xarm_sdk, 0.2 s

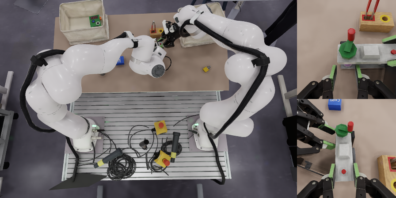R 517 -102 78, -13 69 -71, 98 19 0, 39. L 466 -20 54, 70 14 -71, 19 -98 0, 38. Camera -141 -26 1069, 28 0 -96, -1 -100 -1
right.set_servo_cartesian([517.1, -101.6, 78.5, -180.0, -45.0, 100.7])
right.set_gripper_position(399)
left.set_servo_cartesian([466.1, -19.7, 54.2, -179.9, -45.2, 11.0])
left.set_gripper_position(392)

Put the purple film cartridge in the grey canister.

right.set_servo_cartesian([517.2, -101.7, 78.5, -180.0, -45.0, 100.7])
right.set_gripper_position(0)
left.set_servo_cartesian([480.6, -20.2, 41.5, -180.2, -45.4, 11.1])
left.set_gripper_position(396)
